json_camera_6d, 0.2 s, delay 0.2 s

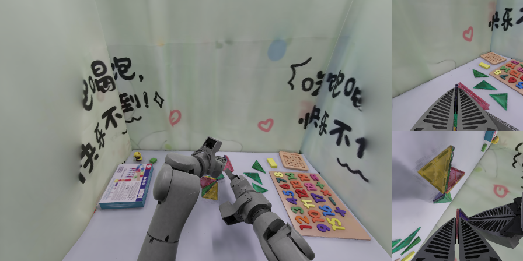R 131 171 654, -16 -24 96, -55 -78 -29, 5. L 114 126 676, 49 8 87, 79 37 -48, 4. Base. Camera 584, 0 -87 -50
{"right": {"position": [0.131, 0.171, 0.654], "rotation": [-0.819, 0.574, 0.006, -0.550, -0.782, -0.293], "gripper": 0.005}, "left": {"position": [0.114, 0.126, 0.676], "rotation": [0.363, -0.924, -0.122, 0.790, 0.375, -0.484], "gripper": 0.004}, "base": [0.000, 0.000, 0.000]}

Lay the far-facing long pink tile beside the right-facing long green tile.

{"right": {"position": [0.140, 0.181, 0.653], "rotation": [-0.817, 0.577, 0.001, -0.551, -0.781, -0.294], "gripper": 0.000}, "left": {"position": [0.115, 0.127, 0.675], "rotation": [0.363, -0.924, -0.123, 0.790, 0.375, -0.485], "gripper": 0.000}, "base": [0.000, 0.000, 0.000]}
